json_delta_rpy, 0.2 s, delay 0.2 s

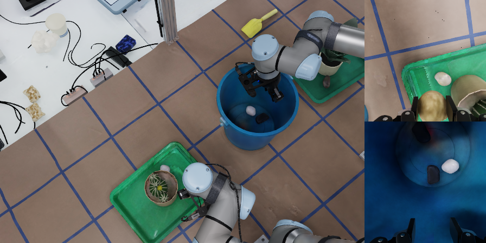R 475 -60 221, -14 -18 -97, 97 -23 -10, 48. L 369 357 207, 8 -8 -99, 21 98 -6, 38. Camera 158 520 1454, 32 -20 -93, -61 -79 -4

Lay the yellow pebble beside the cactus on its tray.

{"right": {"position": {"x": 0.2, "y": 1.0, "z": -7.3}, "grip": 0.53}, "left": {"position": {"x": -2.0, "y": 9.0, "z": -6.1}, "rotation": {"roll": -0.3, "pitch": -0.7, "yaw": -2.8}, "grip": 0.00}}
